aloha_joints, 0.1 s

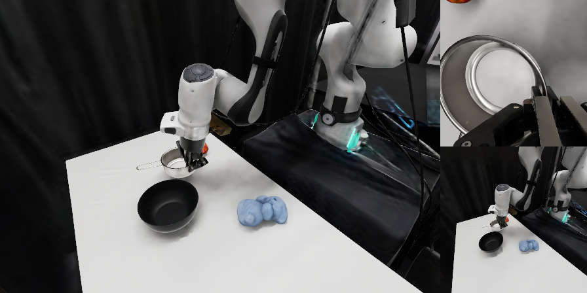R joints -1 25 -15 -133 -28 163 1, 512 -169 72, 5 -26 -97, -21 94 -26, 6. Camera 723 355 533, -44 -70 -56, -83 55 -3
[-0.012, 0.435, -0.269, -2.313, -0.497, 2.842, 0.019, 0.08]

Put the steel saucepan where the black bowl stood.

[-0.013, 0.326, -0.253, -2.337, -0.474, 2.759, -0.024, 0.00]
